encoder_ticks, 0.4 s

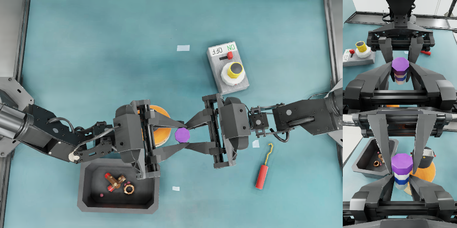R joints 10 7 45 0 -36 -1, -69 -3 136, -14 92 -37, 99 15 0, 23. L joints -19 3 42 -52 -36 38, -70 5 171, 15 -93 -32, -99 -15 -2, 29. Camera -151 35 781, 20 -2 -98, 0 -100 2
2158,2124,2564,2052,1634,2039,23,1829,2077,2527,1454,1634,2480,29

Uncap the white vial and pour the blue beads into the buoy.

2170,2124,2562,2050,1629,2041,0,1831,2043,2513,1418,1659,2520,0
